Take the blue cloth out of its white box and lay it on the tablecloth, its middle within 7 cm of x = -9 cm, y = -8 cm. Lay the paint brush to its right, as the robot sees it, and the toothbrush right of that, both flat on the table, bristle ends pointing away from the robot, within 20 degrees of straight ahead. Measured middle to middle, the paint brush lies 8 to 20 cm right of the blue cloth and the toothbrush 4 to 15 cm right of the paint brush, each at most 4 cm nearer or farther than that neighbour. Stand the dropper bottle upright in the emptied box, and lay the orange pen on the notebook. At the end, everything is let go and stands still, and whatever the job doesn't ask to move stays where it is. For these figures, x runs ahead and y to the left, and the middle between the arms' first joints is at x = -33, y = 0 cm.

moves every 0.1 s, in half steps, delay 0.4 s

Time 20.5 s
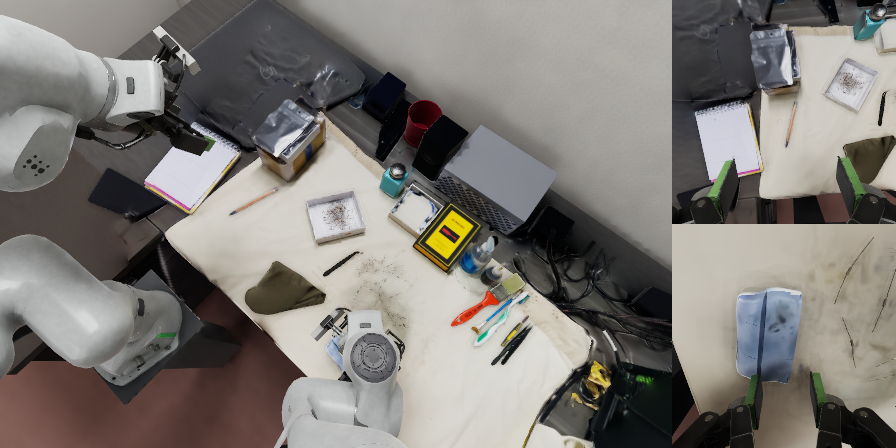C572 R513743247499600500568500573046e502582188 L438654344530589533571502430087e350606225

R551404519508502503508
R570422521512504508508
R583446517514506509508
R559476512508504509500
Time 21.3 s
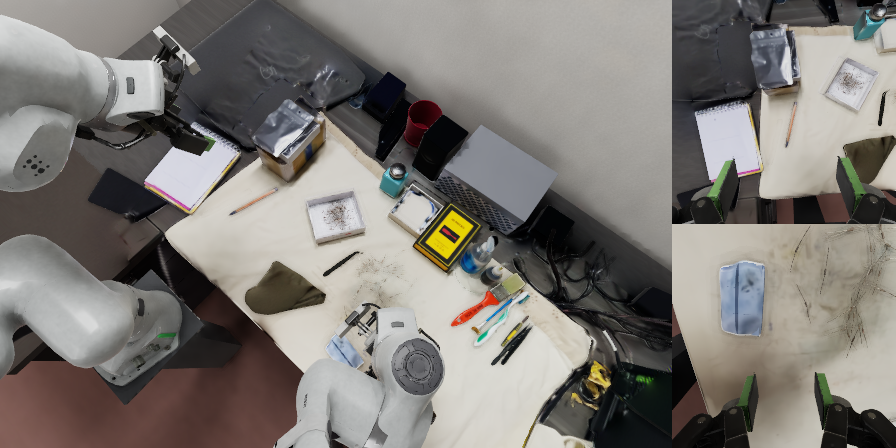C572 R525726249497600506570498572054e494580169 L438654344530589533571502430087e350606225

R576500531505506512500
R580508539505506512500
R592510546506506513500
R577514538502506511500
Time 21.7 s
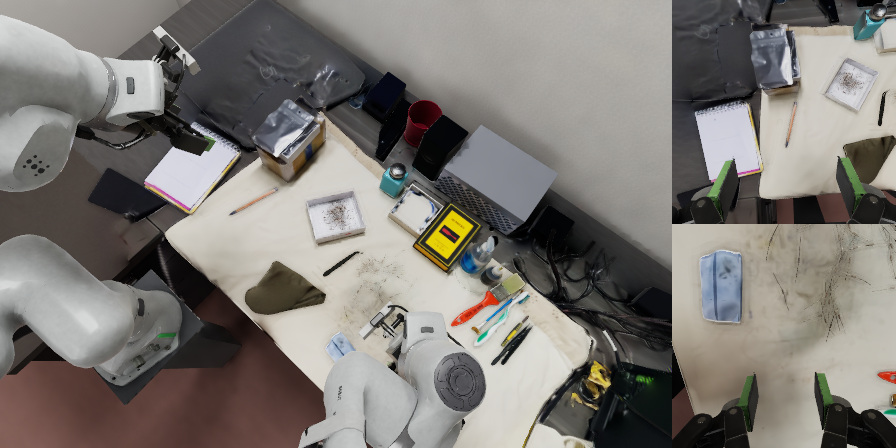C572 R534722250493599512571497570054e497579167 L438654344530589533571502430087e350606225

R581520546502506511500
R583522552502506511500
R594524558504506513500
R578524546501506510500
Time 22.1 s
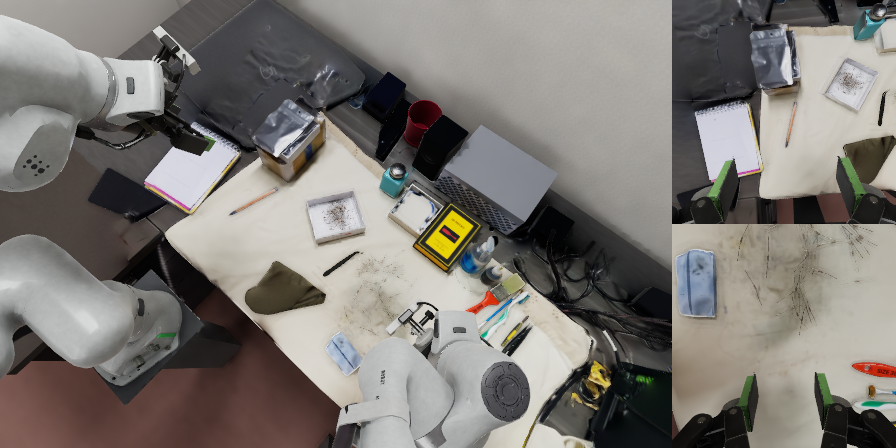C572 R543720253488598518573496568054e500579170 L438654344530589533571502430087e350606225

R584526546501506510500
R588528548502506511500
R597526555504506513500
R584528543501504510500
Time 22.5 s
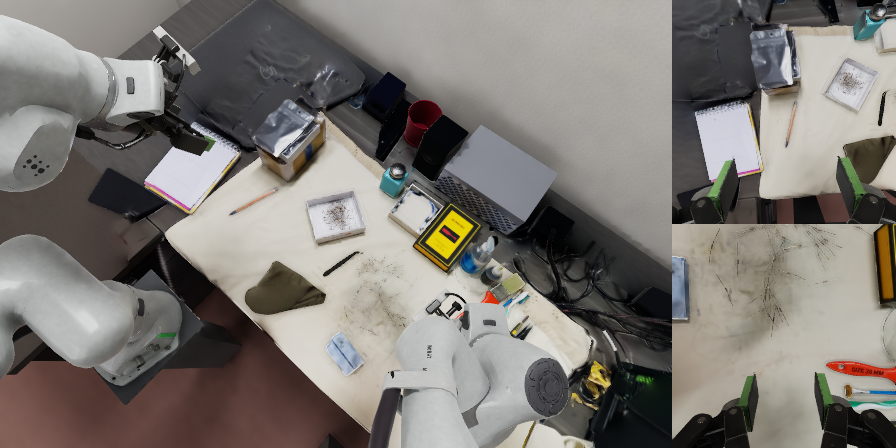C572 R554719260484596524575496566054e507580177 L438654344530589533571502430087e350606225

R590530543501506510500
R589532546504506510500
R598532552505506512500
R584532540502504509500
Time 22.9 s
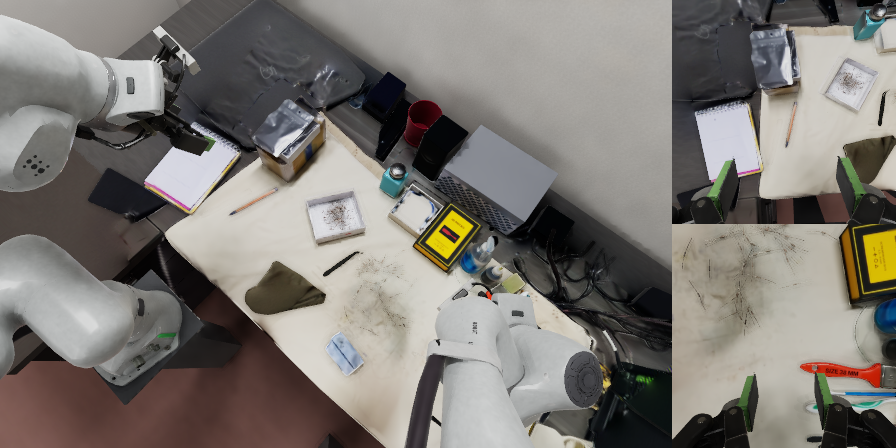C572 R562719265480594528577497564054e511582184 L438654344530589533571502430087e350606225

R588534542502506511500
R591536545502506511500
R601536550505506512500
R584536537502504509500
